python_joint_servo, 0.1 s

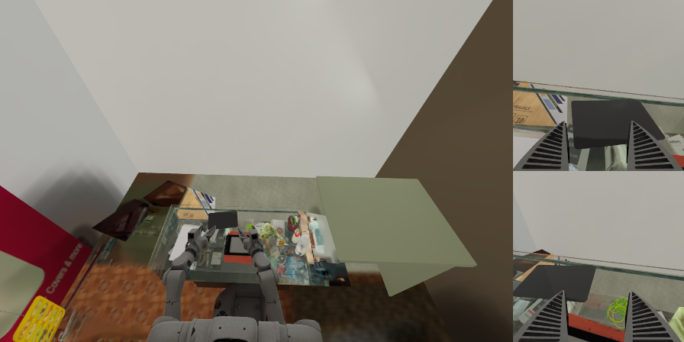R joints -82 5 -21 -133 -4 -61 0, 559 7 112, 83 31 -47, 30 -95 -10, 79. L joints 87 8 -14 -136 -23 61 -4, 567 249 100, 86 -15 -48, -7 -98 18, 78. Camera -43 -56 1279, 69 0 -73, 2 -100 1
right.servo_j([-1.438, 0.083, -0.373, -2.324, -0.062, -1.064, -0.004])
right.gripper.move(0.079)
left.servo_j([1.513, 0.133, -0.238, -2.376, -0.398, 1.062, -0.063])
left.gripper.move(0.078)

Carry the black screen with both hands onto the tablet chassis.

right.servo_j([-1.268, 0.153, -0.380, -2.095, -0.041, -1.051, 0.007])
right.gripper.move(0.080)
left.servo_j([1.366, 0.186, -0.201, -2.220, -0.388, 1.096, -0.077])
left.gripper.move(0.080)
